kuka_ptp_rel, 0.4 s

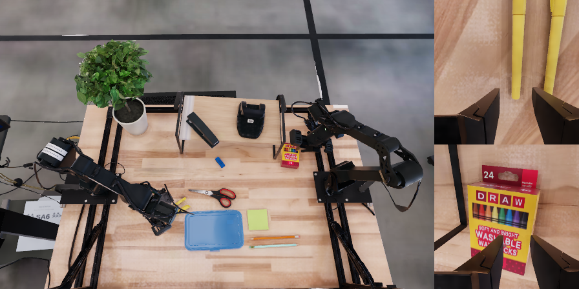R joints -67 68 34 -49 -17 28, 147 -341 66, -3 32 -95, -7 -95 -31, 21. L joints -23 92 48 -45 0 -56, -104 232 36, -1 -1 -100, -85 -53 1, 25. Camera -291 14 1051, 42 -1 -91, -1 -100 1

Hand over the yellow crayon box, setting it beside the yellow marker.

R: PTP_REL {A1 4.41, A2 -5.32, A3 -2.32, A4 -0.41, A5 3.02, A6 4.64}
R: GRIP(60.0)
L: GRIP(26.2)
